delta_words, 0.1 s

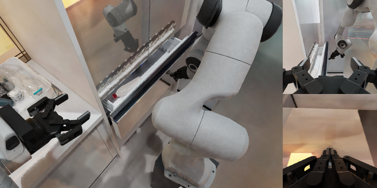R 182 913 723, -55 71 45, -62 2 -78, 1. L -187 454 253, 60 26 76, 79 0 -62, 85. Camera 1098, -1 84 54, 100 1 0

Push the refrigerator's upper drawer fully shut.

R left 32 down 13 away 27 tipnear 1 cw 1 tipleft 1 close 1 L right 0 tipaway 0 open 1
